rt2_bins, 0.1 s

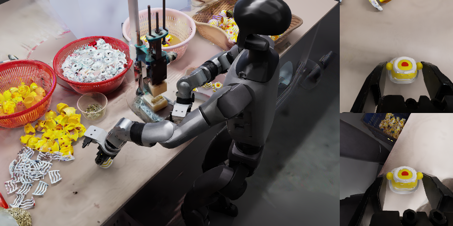R 185 52 29, -13 46 -88, 97 23 -2, 48. L 373 267 27, 48 -2 -88, -3 -100 1, 48. Camera -149 805 1004, 31 -61 -73, -90 -44 0

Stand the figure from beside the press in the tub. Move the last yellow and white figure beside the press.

0 127 126 140 128 127 129 148 126 126 139 128 128 126 148
